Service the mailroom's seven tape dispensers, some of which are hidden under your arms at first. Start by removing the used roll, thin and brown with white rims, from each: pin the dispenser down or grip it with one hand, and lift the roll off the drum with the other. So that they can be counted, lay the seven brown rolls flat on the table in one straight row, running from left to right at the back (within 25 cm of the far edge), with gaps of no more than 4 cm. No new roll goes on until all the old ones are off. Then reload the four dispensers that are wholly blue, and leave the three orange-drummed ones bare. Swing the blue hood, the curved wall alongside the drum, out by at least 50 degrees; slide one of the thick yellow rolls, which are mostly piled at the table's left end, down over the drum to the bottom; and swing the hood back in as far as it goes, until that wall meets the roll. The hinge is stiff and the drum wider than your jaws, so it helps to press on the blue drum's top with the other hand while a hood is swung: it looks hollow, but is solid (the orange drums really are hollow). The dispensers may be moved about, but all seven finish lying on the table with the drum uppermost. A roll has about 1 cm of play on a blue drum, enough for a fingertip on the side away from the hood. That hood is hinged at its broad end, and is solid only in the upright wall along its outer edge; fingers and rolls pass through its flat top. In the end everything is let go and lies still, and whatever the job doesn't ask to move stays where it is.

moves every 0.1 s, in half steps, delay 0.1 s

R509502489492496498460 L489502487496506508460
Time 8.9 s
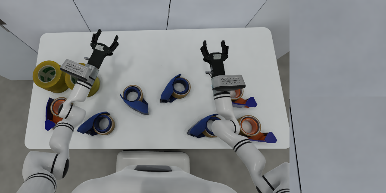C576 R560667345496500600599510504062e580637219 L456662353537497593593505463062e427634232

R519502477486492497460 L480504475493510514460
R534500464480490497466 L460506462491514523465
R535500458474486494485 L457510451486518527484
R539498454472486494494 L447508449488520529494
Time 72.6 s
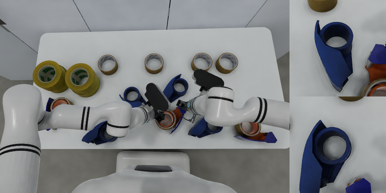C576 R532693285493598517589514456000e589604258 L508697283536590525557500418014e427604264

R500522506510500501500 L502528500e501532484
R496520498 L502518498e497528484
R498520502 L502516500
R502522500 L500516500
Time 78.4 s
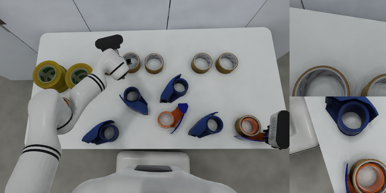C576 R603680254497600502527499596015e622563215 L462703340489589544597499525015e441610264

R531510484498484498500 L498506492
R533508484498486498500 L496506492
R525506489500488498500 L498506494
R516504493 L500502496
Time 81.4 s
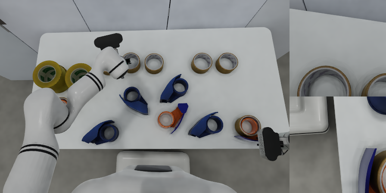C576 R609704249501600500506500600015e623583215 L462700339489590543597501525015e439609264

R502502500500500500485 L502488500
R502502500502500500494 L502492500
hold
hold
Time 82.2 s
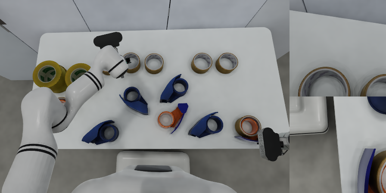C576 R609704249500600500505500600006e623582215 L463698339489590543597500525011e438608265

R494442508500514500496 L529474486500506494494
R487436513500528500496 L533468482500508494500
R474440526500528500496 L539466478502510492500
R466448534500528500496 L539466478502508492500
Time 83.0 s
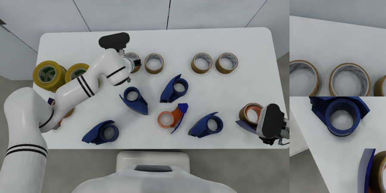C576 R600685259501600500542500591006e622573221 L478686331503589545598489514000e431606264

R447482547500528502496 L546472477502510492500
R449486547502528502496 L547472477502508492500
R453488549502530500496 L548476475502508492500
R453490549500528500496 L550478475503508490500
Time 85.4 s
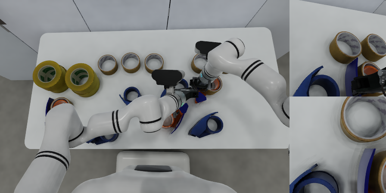C576 R549701307500600500599500484006e577600265 L539682300549576542587455479000e445620256

R502514502 L523514491504506496500
R502514500 L519516491502506498500
R502512500 L519514487
R502508500 L511510491500502498500
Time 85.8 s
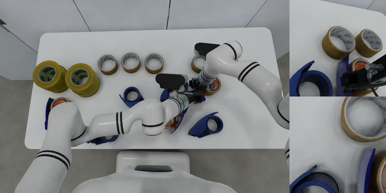C576 R549704307500600500599500484006e575602265 L543685298552575541585454476000e446619257

R502504500500502500514 L513506491e503488510
R502502502500502500512 L510510493500502498500e503484512
R502502502500500500509 L512508497502506500500
L508510496500504498500
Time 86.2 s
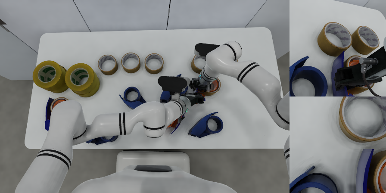C576 R550705307501600500599499484016e575602265 L545686296554574541584452475000e447618258

L510510495
L506508494
L504504494
L502502496
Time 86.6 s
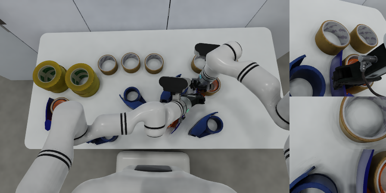C576 R549705307501600500599499484016e575602265 L547687296555573540584451474000e448619258

Le502494506
Le502494506
hold
hold
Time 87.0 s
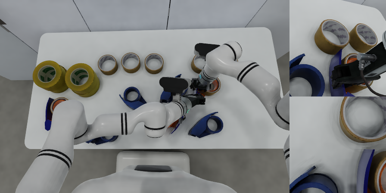C576 R549705307501600500599499484016e575602265 L547688296555573540583452474000e448618258

hold
R500476500
R500452500
R514438499512492501500
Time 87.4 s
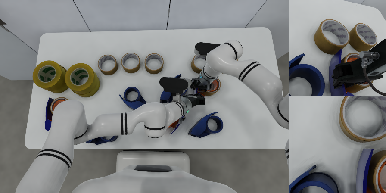C576 R549702307500600500599500483016e578601264 L547688295555573540583452474000e448618258

R528438494524486499500
R551456485528482498500
R557472479526480498500
R568484476524482497500
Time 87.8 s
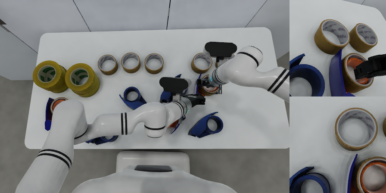C576 R556691307500599517600502492016e594594259 L547688296555573540583452474000e448618258

R561490480524484499500
R539496482514490499500
R531498484510492501500
R531494490514492501500
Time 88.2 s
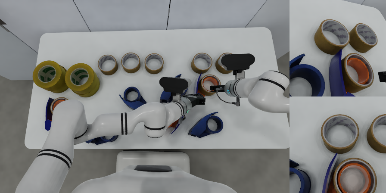C576 R566689304498595530600501502016e607591247 L547688296555573540583452474000e448618258

R539496488512494499500
R525496489510494499500
R516498493506496498500
R510498493504496500500
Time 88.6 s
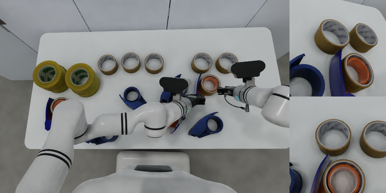C576 R572688302497592538600500506016e613590240 L547688296555573540583452474000e448618258

R514494497506496500500
R516494495506498500500
R514496495506496500500
R514496495504496498500
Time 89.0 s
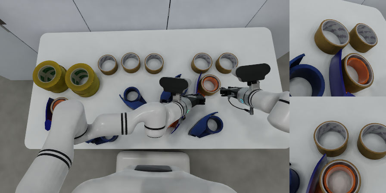C576 R574687302496591542600501509016e616589236 L547688296555573540583452474000e448618258

R514496495504498498500
R506498496
R502500496
hold
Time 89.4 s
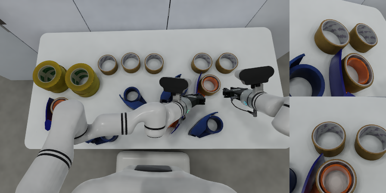C576 R576687301496590543599500510016e617589233 L547688296555573540583452474000e448618258

hold
R499508512 L500508502
R496516526 L502516502
R496526540 L506528502
R495530548 L510534501
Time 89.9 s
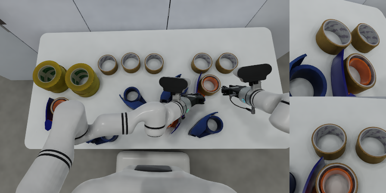C576 R576689305496590544599500511016e615591236 L547690296555573540584452474000e449618258

R497536548 L512532503
R498536540 L514524505e524494501
R501528524 L512514503502500500500e520488507
R501528512 L512510505
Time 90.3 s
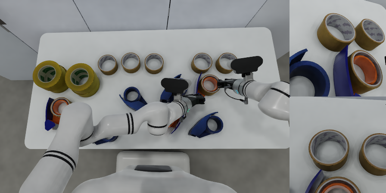C576 R575695314496590544599500511016e611596241 L549696298555573540584451475000e452619257

R502530504 L514512505
R502528500 L512514503
R502516498 L508508498
R502514498 L506506496e512488507
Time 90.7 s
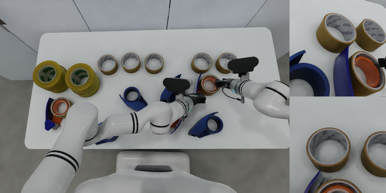C576 R575700315495590544599500510016e609599242 L550698299555573541584452474000e455618257

R502516498 L504508498e511488509
R504518496 L502508502
R504516498 L500506502
R504512498500500500484 L500508496
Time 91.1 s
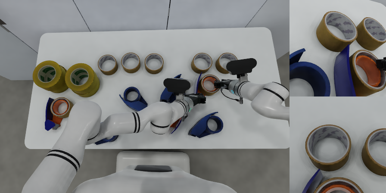C576 R575702315495590544599500510016e608601242 L551699299555573541584452474000e456617258

R502508498500500500484 L498512494
R502506496500500498493 L496512494
R502504496 L500506494
R502504494 L498506494e504494504
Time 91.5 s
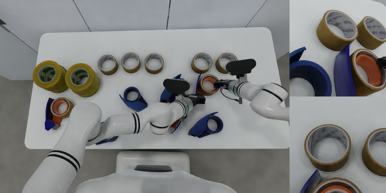C576 R575703316496589545599500510006e608602242 L551700299555573541583452473000e456617257

R502504494 L498506494e504492504
R502504494 L498506494
R502504496 L498506494
R502502496 L498506494
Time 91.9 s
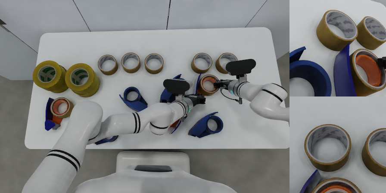C576 R575703315496589545599500510006e608602242 L551700299555572541583452473000e457617258

R502502496 L498506496
R502502496 L498506496
R502502496 L496506494
R502502496 L496506494
R502502498 L496506494
L496504496
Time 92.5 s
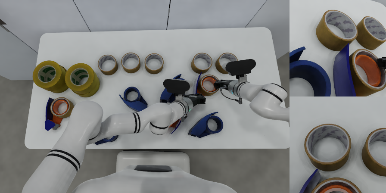C576 R575703315496589545599499511006e608602242 L551700299555572541583452473000e457617258

R502502498 L496504496
L498506496
L498504496
L498504496
R502486498 L498504496
R502470498 L498504496
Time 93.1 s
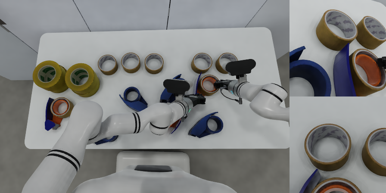C576 R575703315496590544599499510006e608601242 L551700299555573541583451473000e457617258

R496442504 L496504498
R491422511 L496504500
R491438513 L496504500
R481440523 L496480500
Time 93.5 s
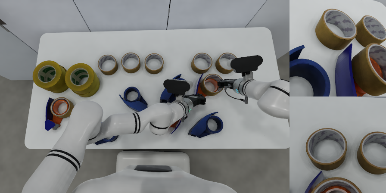C576 R576694313497590543600499510006e610595242 L551700298556573541583451473000e457616258

R468430530502502502496 L496454500
R455434545504504502496 L482438501498500502516
R451454547506504502496 L464438500496498504516
R462476534 L468456504498498504512
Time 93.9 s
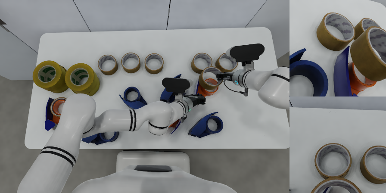C576 R570684318498591542600499507006e608590247 L547693297553575539585453476008e453612262

R460484538 L462468502498500502500
R451488547502504500496 L446474495496500504500
R439488552 L432478498496496506500
R441496552504502502496 L432480496496496506500
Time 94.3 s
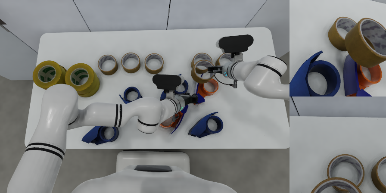C576 R562682324499590543600499505006e601592254 L537688296550578537586455478015e444606266

R443502553504504502496 L430482492494498504500
R443506551 L430484496494498504500
R447514549502504500496 L428486496496498506500e440490492
R449524545502506500496 L428488496496498506500e441494488
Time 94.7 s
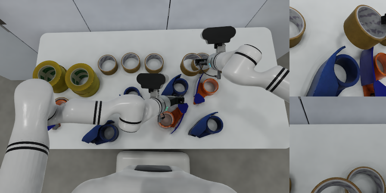C576 R551684333500590543600499502006e589595261 L523685294546582534589457482015e433601267

R449528543 L432488494494494504500
R460536538504502502496 L430488496496496504500
R470544530504504502496 L432488494496498504500
R476548525504504500496 L430490496496496506500
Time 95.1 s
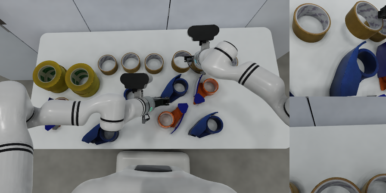C576 R543692339501590543600499499006e576600265 L509684291542585531591460486015e422598265

R483540519 L432492496496496506500
R491536513 L432492496496498506500e447484477
R497528512 L430492494494498506500e448486473
R497522510 L430492496494496504500
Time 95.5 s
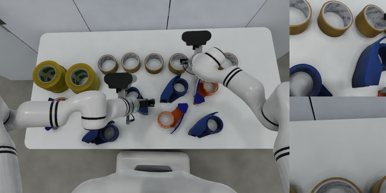C576 R541702340502590543600499498006e569605265 L494683289537589527593464489015e412593262

R497508510502500502514 L430494498496496506500
R500500500500500500510 L500500500500500500500
R500500500500500500507 L500500500500500500500
R496494508 L498496498
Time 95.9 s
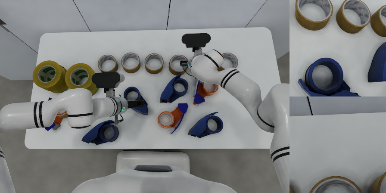C576 R542704339502591542600498498015e567607264 L486683288535590525594466492015e406591259

R495494512 L488496507
R493494510 L502496504
R493492510 L502496504
R493492510 L504496504
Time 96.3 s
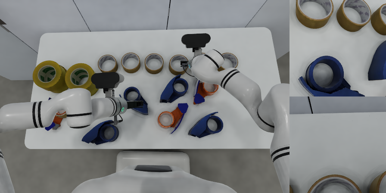C576 R542704339503591542600498498015e567606264 L485683287534591524594467493015e406590259

R495492510 L504496502
R496494508 L504496502
R498496506
R498498504
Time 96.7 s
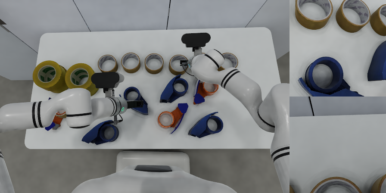C576 R541704340502591542600499499015e567606264 L485683288534591525594466492015e406590259

hold
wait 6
R500480500
R500460500
R500450502
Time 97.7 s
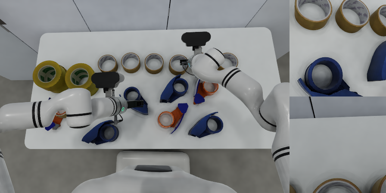C576 R541701340502590543600499498015e568605265 L485683288535590525594466492015e406590259

R500450500
R500470498
R500490498
hold
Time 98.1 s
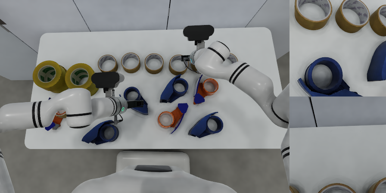C576 R541694341502590543600499499015e572601266 L485683288535590525594466492015e406590259

hold
hold
L482496497498500502500
L466490496498498504500
L448484497498496506500
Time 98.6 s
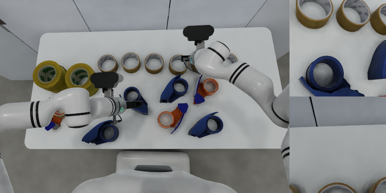C576 R541693341502590543600499499015e572601266 L483682287534591524594467493015e405588258

L438482492496496506500
L430482492496496506500
L428482494496496506500
L428484494496496508500
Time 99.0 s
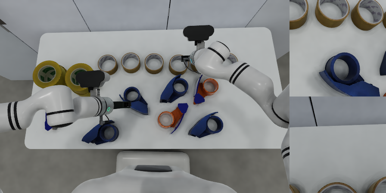C576 R541693340502590543600499499015e572601266 L471679285530593522595470495015e399580254

L428486494496494508500e468472462
L428488492494496506500e468476460
L425492489494494506500
L424492495496492508500
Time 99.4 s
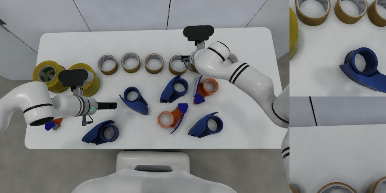C576 R541694340502590543600499499015e572601266 L458676283526595519597474497015e393574247

L426492494496494508500
L426494494496494506500
L424496493496494506500
L424498493494494508500
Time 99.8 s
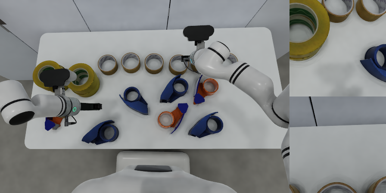C576 R541694340502590543600499499015e572601266 L444674281521596516598478500015e389567240

L424498493494494508500
L424500493496494508500
L422502491496492508500
L425504489494494508500
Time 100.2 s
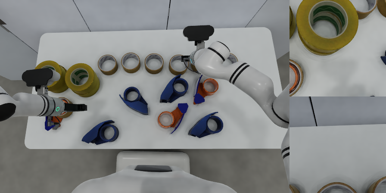C576 R541694340502590543600499499015e572601266 L430674280516598513599483503015e387563234

L425506489494494508500
L427508490494494506500
L427508490494494506500
L425510489496492508500
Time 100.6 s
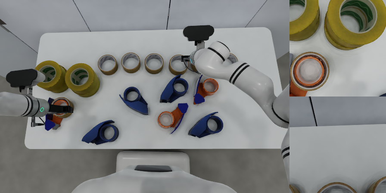C576 R541694340502590543600499499015e572601266 L416675278512599509599488506015e386562231

L427512490496494508500
L429514486494496506500
L429516488494494506500
L431518488494494506500
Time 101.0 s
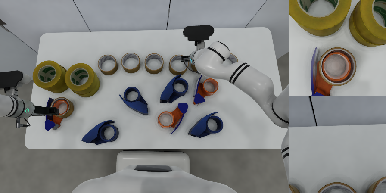C576 R541694340502590543600499499015e572601266 L401677276507600506599493509015e385563228

L437518488494494506500
L461514490496494504500
L469512490496498504500
L467512490
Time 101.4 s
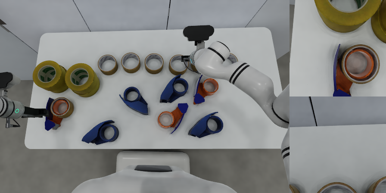C576 R541694340502590543600499499015e572601266 L391680275503600503599496512015e384566228

L465512490498496504500
L473512490498496502500
L482508495
L484506493498498502500
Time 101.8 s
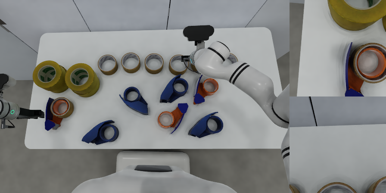C576 R541694340502590543600499499015e572601266 L385682274501600502599498512015e384567228

L486506495
L484508495496498502500
L484508493
L486508495
